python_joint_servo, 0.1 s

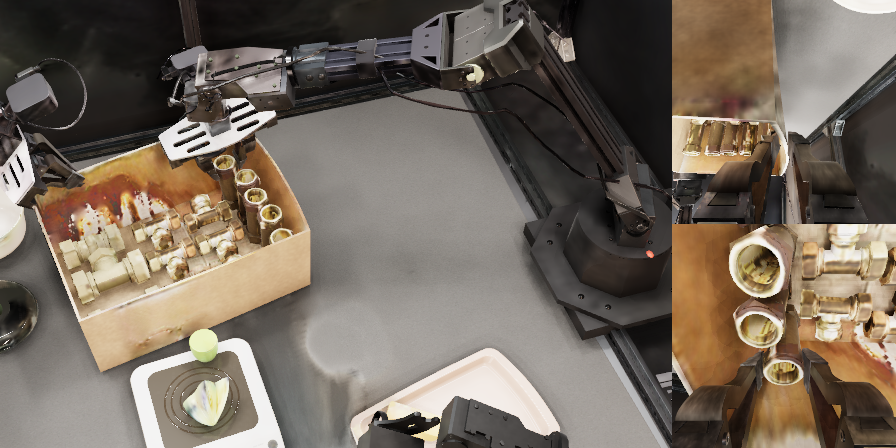R joints -23 36 -23 -17 74 60, 266 -4 83, 26 -5 -97, -18 98 -10, 28. L joints 61 -6 43 122 -36 -86, 271 194 122, 14 -67 -73, 98 19 0, 6. Camera -609 108 1022, 61 -19 -77, -29 -96 0
right.servo_j([-0.403, 0.632, -0.401, -0.302, 1.291, 1.050])
right.gripper.move(0.028)
left.servo_j([1.061, -0.110, 0.743, 2.131, -0.632, -1.496])
left.gripper.move(0.006)

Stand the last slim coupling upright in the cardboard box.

right.servo_j([-0.410, 0.626, -0.394, -0.306, 1.293, 1.060])
right.gripper.move(0.000)
left.servo_j([1.063, -0.101, 0.747, 2.153, -0.632, -1.493])
left.gripper.move(0.000)
